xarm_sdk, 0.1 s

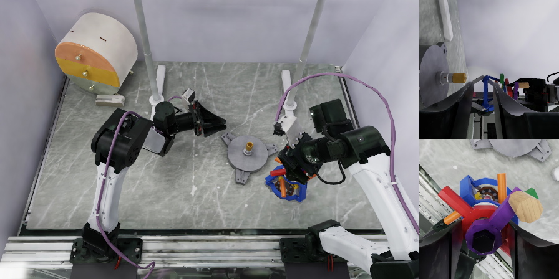R 176 -215 216, 28 39 -87, 81 -59 0, 56. L 377 -31 123, 27 -96 3, -1 2 100, 27. Camera -175 42 954, 51 -4 -86, -1 -100 4
right.set_servo_cartesian([176.0, -215.0, 215.5, -179.9, -29.1, 54.0])
right.set_gripper_position(526)
left.set_servo_cartesian([376.9, -30.7, 123.5, 88.4, -0.4, 15.9])
left.set_gripper_position(254)

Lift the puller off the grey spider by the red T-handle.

right.set_servo_cartesian([177.3, -211.5, 202.5, -178.3, -30.0, 53.6])
right.set_gripper_position(146)
left.set_gripper_position(260)
